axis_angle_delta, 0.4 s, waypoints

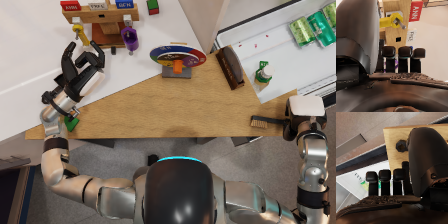R 203 -332 53, 4 26 -97, 99 -17 0, 33, tips -64 76 186, -70 127 192, -56 85 122, -74 95 116, -93 101 109. L 417 270 121, 100 6 -5, -6 100 -1, 42, tips -25 -64 198, -26 -127 203, -29 -83 134, -49 -87 131, -70 -93 128. Camera 81 27 878, 18 0 -98, -1 -100 0

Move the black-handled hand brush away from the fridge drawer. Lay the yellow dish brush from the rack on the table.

right position: 0.1 0.4 -0.4; rotation: 0.54 -0.64 -0.54 0.6; gripper: 3.9; thumb: 0.0 0.0 0.0; index: 0.0 -0.1 0.0
left position: 0.7 0.3 -0.2; rotation: 0.89 0.40 0.22 0.3; gripper: 3.9; index: 0.0 0.0 0.0
